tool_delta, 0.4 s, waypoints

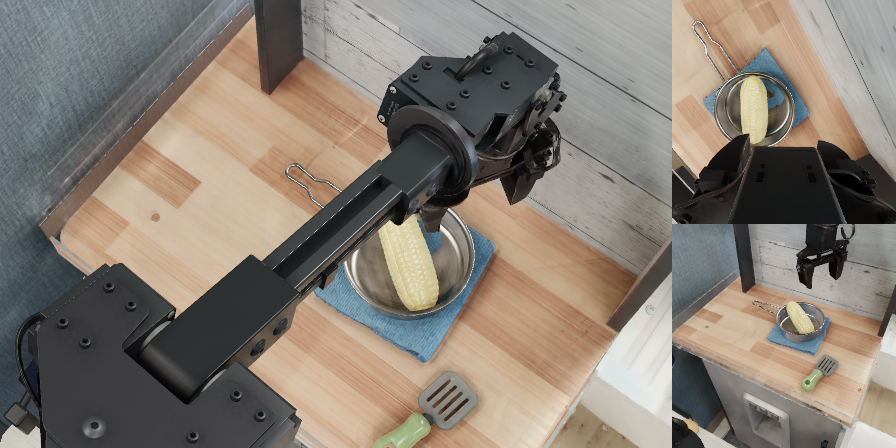R 91 647 291, -2 100 1, 93 1 37, 55. Camera 766, 0 92 39, 100 0 0

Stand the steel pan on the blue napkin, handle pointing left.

R499500497500499499501
